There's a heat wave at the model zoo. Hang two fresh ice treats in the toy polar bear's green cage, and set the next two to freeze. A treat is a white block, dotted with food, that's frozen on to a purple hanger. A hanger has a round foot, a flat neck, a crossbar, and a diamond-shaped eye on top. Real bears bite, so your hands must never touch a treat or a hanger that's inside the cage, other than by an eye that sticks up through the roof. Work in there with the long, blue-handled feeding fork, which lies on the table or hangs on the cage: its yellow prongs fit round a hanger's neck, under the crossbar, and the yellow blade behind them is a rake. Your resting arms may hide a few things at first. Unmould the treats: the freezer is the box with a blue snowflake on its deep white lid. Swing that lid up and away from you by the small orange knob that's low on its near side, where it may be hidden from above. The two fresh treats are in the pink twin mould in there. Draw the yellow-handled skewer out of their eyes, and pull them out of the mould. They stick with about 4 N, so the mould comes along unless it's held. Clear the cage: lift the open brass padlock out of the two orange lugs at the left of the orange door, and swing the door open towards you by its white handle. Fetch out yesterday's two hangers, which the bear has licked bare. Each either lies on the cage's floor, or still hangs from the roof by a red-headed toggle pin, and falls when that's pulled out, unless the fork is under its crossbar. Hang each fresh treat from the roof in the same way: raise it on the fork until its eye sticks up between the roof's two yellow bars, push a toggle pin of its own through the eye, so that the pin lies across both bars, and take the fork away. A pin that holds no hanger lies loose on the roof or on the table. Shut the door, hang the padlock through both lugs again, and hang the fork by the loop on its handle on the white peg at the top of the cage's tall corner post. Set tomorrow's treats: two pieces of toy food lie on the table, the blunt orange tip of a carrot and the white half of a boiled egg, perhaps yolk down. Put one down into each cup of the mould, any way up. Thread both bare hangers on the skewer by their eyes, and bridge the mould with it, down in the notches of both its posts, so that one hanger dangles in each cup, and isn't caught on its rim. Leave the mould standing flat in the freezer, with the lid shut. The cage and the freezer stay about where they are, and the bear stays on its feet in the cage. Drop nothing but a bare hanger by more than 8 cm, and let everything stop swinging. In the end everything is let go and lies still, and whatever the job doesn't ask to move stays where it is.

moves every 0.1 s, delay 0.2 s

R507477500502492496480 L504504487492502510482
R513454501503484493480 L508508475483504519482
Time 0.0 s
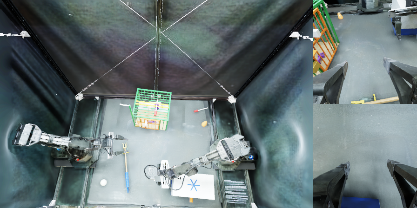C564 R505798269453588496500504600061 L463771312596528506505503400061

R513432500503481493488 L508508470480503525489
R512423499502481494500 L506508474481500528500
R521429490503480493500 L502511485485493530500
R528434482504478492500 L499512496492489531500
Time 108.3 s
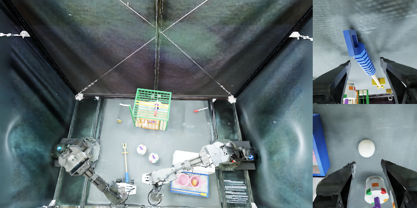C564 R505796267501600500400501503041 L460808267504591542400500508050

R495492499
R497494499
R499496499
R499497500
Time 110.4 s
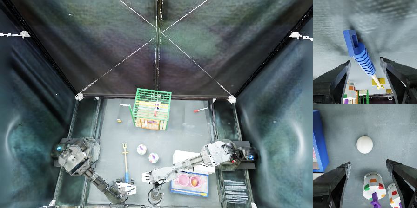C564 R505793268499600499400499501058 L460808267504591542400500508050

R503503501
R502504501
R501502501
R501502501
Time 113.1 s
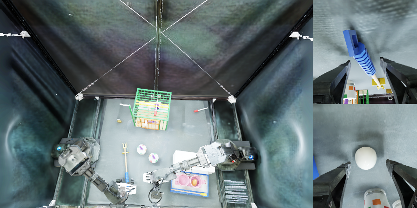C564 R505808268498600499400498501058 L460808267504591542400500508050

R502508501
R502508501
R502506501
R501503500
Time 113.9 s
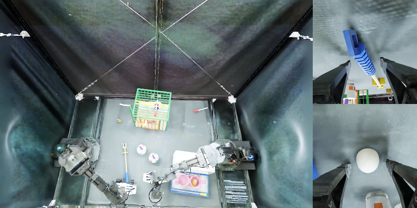C564 R505810269499600500400499501058 L460808267504591542400500508050

hold
R499499500500500500495
R500500500500500500495
R500500500500500500493
R499499499499500501493
R500500500500500500493
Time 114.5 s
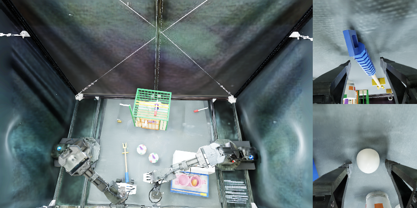C564 R506810269500600500400500501053 L460808267504591542400500508050

R500499500500500500493
R500500500500500500493
R500500500500500500493
R499499500500500500493
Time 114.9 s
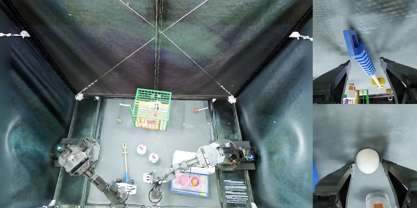C564 R505810269500600500400500501043 L460808267504591542400500508050

R500499500500500500493
R500500500500500500493
R500500500500500500495
R500500500500500500495
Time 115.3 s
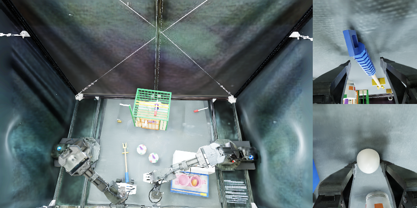C564 R506810269500600500400500501037 L460808267504591542400500508050

R500500500500500500506
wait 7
R499487500
R499475500
R498464499
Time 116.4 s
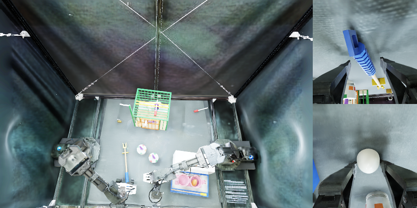C564 R506810269500600500400500501037 L460808267504591542400500508050

R496456499
R496466498499500503500
R497479499499500503500
R496488498499500503500
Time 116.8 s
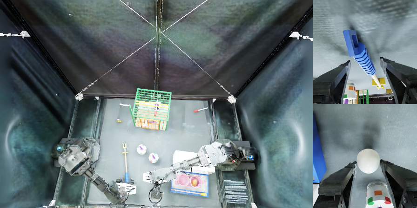C564 R506802269502600501400502501037 L460808267504591542400500508050

R496489498499500503500
R497490499
R497490498
R497492499
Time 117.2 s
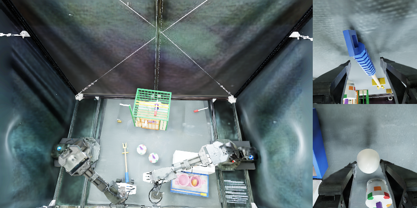C564 R506800269502600501400502501037 L460808267504591542400500508050

R498496499
R499498499
hold
hold
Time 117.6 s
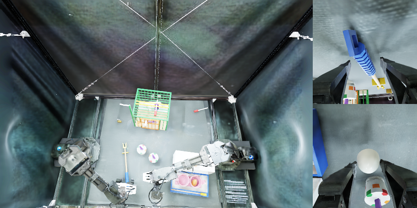C564 R506798269500600500400500501037 L460808267504591542400500508050

hold
R515483498
R529467496500502500500
R541458493
R546460491500501498500
R548462491500501497500
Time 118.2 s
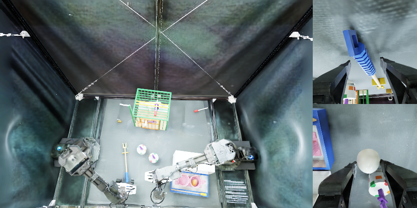C564 R510789268497600499400497504037 L460808267504591542400500508050

R548463493501502497500
R547463494501502497500
R547463493501501497500
R546475493501501497500
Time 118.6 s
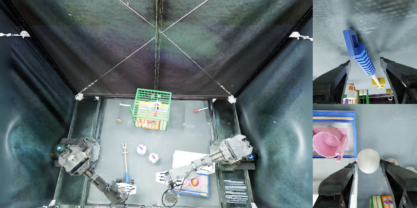C564 R524772266497600498400497507037 L460808267504591542400500508050

R544486492501502497500
R537496493502502497500
R527517495502501496500
R520535497502501496500
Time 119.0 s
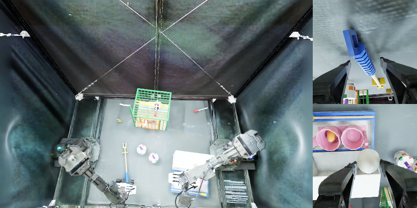C564 R539760263496600498401496510037 L460808267504591542400500508050

R515544498502501497500
R511535499502500497500
R506531501502500497500
R503529503502500497500
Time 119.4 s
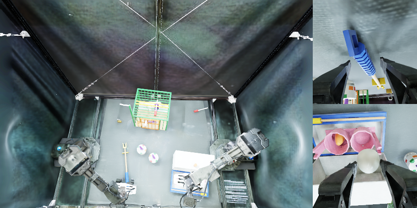C564 R545767262497600498401497513037 L460808267504591542400500508050

R502529504502500497500
R502528505502500497500
R502527505503500496500
R503525506503500495500
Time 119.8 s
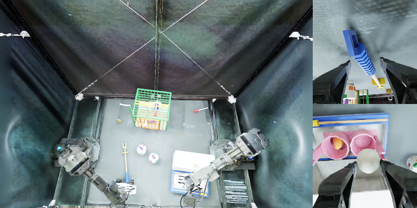C564 R545773262496600497401496513037 L460808267504591542400500508050

R503524506503500495500
R503523505503500496500
R503523505502500496500
R503522505503500496500
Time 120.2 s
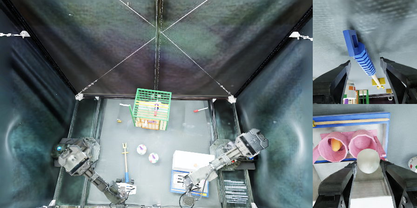C564 R545776263496600498401496514037 L460808267504591542400500508050

R503520504503500496500
R504518504503500495500
R505516504502499495500
R505515504502500495500
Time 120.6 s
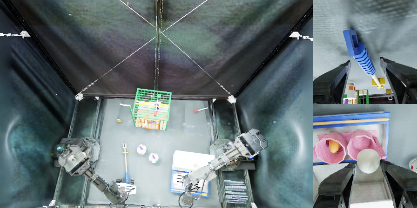C564 R544778263495600498401496514037 L460808267504591542400500508050

R504514504503500496500
R505514503503499496500
R504511502502499497500
R502507501
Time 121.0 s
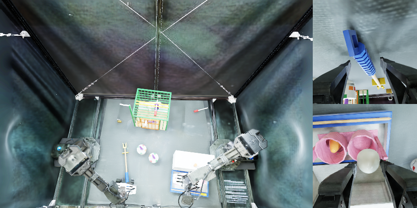C564 R545780263497600498401497514037 L460808267504591542400500508050

R501503501
hold
hold
hold
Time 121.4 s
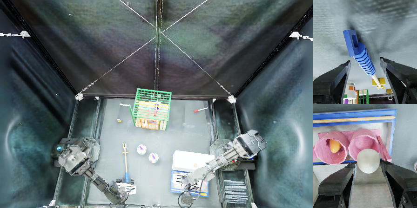C564 R545782264499600500401499514037 L460808267504591542400500508050

R500507502499501500500
R499514503498501500500
R499512503
R499511502
R500511501
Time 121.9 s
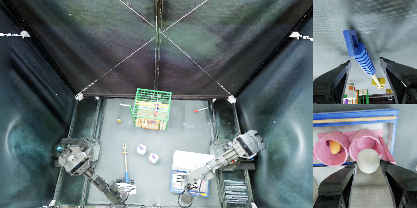C564 R546785264499600499401499514037 L460808267504591542400500508050

R500511500
R500507500
R500507500
R500507500
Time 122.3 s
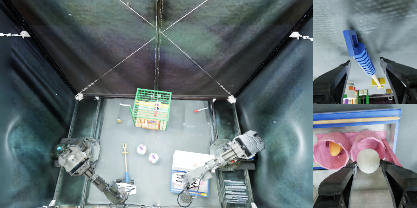C564 R546788264499600498401499514037 L460808267504591542400500508050

R500508500
R500509500
R500507500
R500504500
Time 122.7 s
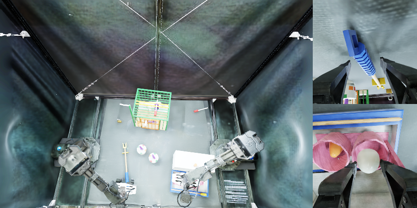C564 R546791264499600498401499514037 L460808267504591542400500508050

hold
hold
hold
hold
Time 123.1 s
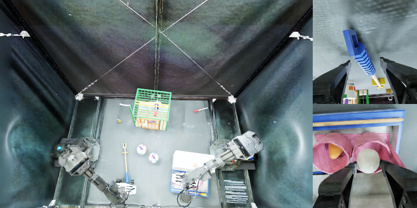C564 R546792264499600498401499514037 L460808267504591542400500508050

R500500500499500500514
R500500500499500501507
hold
hold
R498497500
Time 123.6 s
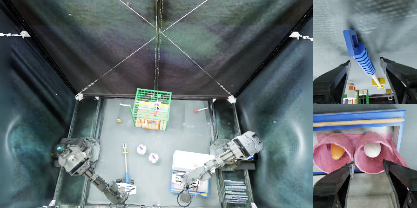C564 R546793264499600498401499514045 L460808267504591542400500508050

R499498500
R499498499
R499498499
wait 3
R498476499501501500500
R498453499502502499500
R489450501500510501500
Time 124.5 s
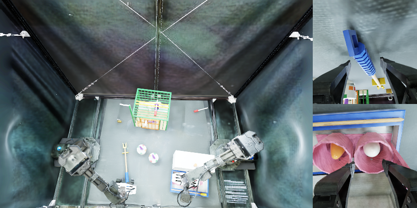C564 R546792265499600498401499514044 L460808267504591542400500508050

R481461504499517502500
R477473506498521502500
R475478507497523502500
R476482507496523502500
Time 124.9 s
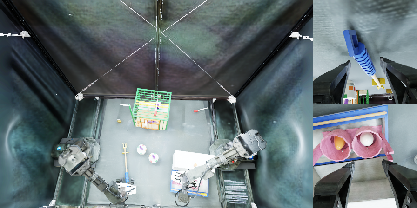C564 R543778266498600498404499527044 L460808267504591542400500508050

R475483507496523502500
R475484507497523502500
R475484506497522501500
R475484506497522502500
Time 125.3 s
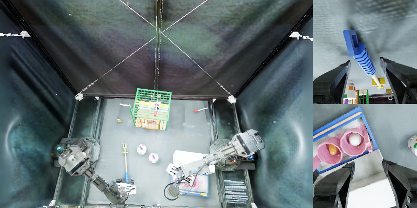C564 R535771269495600495415498553044 L460808267504591542400500508050

R475483506497523502500
R475484507498523502500
R476484507498522503500
R477486509498522503500
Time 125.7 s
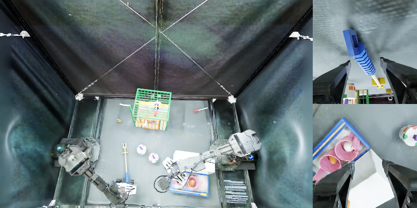C564 R527765271491599494434499575044 L460808267504591542400500508050

R477488512498522503500
R480492515499521503500
R483494515500519504500
R485496513500516503500
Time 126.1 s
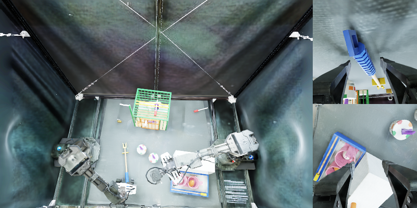C564 R520760275486599494457499590044 L460808267504591542400500508050

R487496511500512503500
R490498509500509502500
R491499509501508502500
R491499508501508502500
